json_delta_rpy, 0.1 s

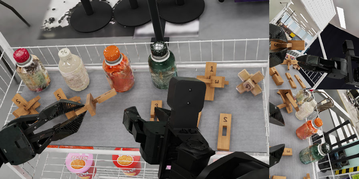R 531 -50 122, 75 43 -51, 23 -88 -42, 42. L 508 77 156, 48 -87 10, -52 -38 -77, 8. Camera 151 -202 733, 56 24 -79, 14 -97 -19

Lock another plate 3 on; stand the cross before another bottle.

{"right": {"position": {"x": 1.1, "y": -1.1, "z": -5.1}, "rotation": {"roll": -3.2, "pitch": -0.2, "yaw": -1.6}, "grip": 0.45}, "left": {"position": {"x": -0.1, "y": -0.9, "z": -0.4}, "rotation": {"roll": -1.3, "pitch": 3.9, "yaw": -0.7}, "grip": 0.00}}
